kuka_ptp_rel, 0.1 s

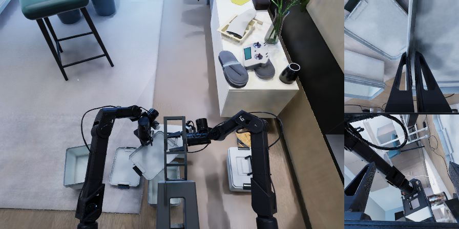R joints 49 85 -60 -20 34 30, 313 16 332, -4 99 -16, -32 -16 -93, 92. L joints -47 96 -107 55 44 16, 357 166 235, -18 11 -98, -73 -68 6, 4. Camera -119 7 1291, 53 0 -85, -3 -100 -2

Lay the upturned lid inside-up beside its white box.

R: GRIP(92.8)
L: PTP_REL {A1 -0.07, A2 -0.08, A3 0.14, A4 -0.05, A5 0.07, A6 -0.02}
L: GRIP(0.0)
